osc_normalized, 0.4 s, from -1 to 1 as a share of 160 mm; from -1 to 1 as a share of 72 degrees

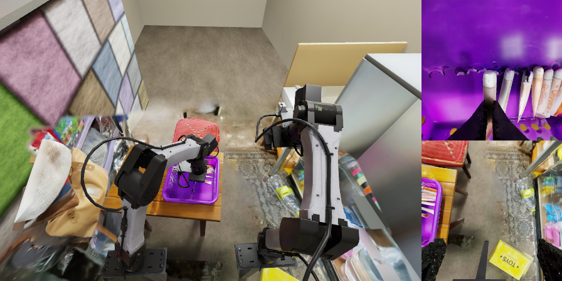R 276 -275 308, 43 0 -90, -1 -100 -1, 94. L 300 3 37, 0 0 -100, 98 -19 0, 7. Camera -125 -19 810, 64 -4 -76, -5 -100 1

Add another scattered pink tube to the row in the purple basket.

[0.000, 0.000, 0.000, 0.000, 0.000, 0.000, -1.00, 0.000, -0.003, -0.003, 0.000, 0.000, 0.000, 0.95]
